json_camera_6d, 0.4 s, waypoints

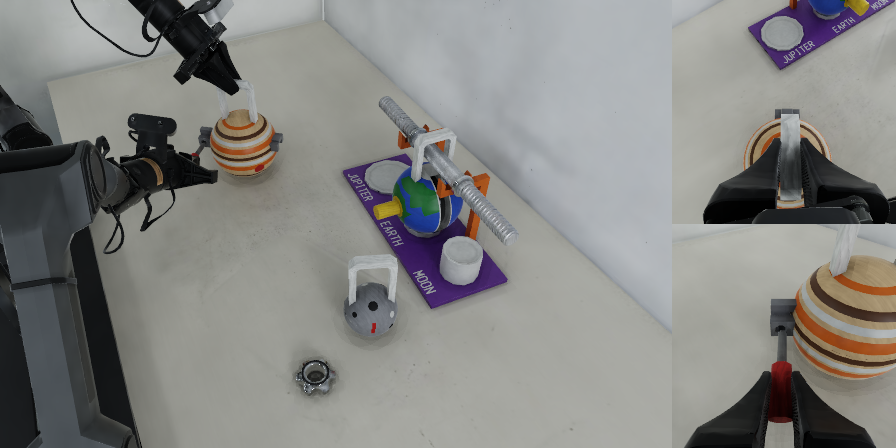R -258 -109 974, 23 -26 94, 97 17 -19, 15. L -175 -238 934, 63 63 45, -22 70 -68, 14. Camera 669, -1 -71 -71
{"right": {"position": [-0.258, -0.109, 0.974], "rotation": [0.109, -0.952, -0.287, 0.968, 0.168, -0.189], "gripper": 0.015}, "left": {"position": [-0.175, -0.238, 0.934], "rotation": [0.750, -0.327, -0.575, -0.215, 0.701, -0.680], "gripper": 0.014}}

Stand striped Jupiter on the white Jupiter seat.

{"right": {"position": [-0.256, -0.119, 0.984], "rotation": [0.109, -0.952, -0.287, 0.968, 0.168, -0.188], "gripper": 0.000}, "left": {"position": [-0.175, -0.238, 0.935], "rotation": [0.750, -0.328, -0.574, -0.214, 0.701, -0.681], "gripper": 0.000}}
